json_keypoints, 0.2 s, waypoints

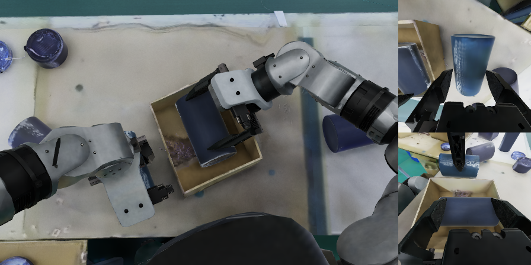R 251 -54 74, -4 85 -52, 100 4 -1, 82. L 223 82 68, 3 1 -100, -3 100 1, 60. Camera 98 9 717, 21 -8 -97, -35 -94 0
{"right": {"points": [255.3, -156.3, 136.4, 199.5, -56.0, 74.6, 301.6, -51.6, 73.9]}, "left": {"points": [219.4, 81.4, 187.8, 222.0, 122.5, 68.2, 224.5, 42.2, 67.6]}}

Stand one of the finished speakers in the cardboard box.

{"right": {"points": [255.2, -153.4, 138.7, 198.6, -54.3, 75.4, 300.7, -49.4, 74.3]}, "left": {"points": [217.6, 81.7, 176.1, 221.4, 117.3, 56.5, 223.2, 48.8, 55.8]}}
